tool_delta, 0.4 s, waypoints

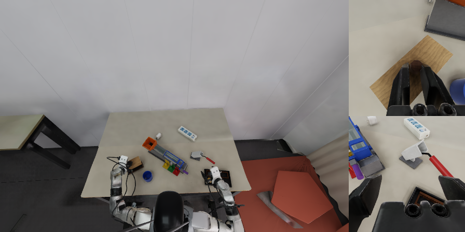R 195 961 330, -36 47 81, 92 1 40, 80. L -343 978 397, 21 66 72, 96 -1 -27, 14. Camera 1093, -2 76 65, 100 3 0

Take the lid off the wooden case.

R500500500 L511446499521504482486
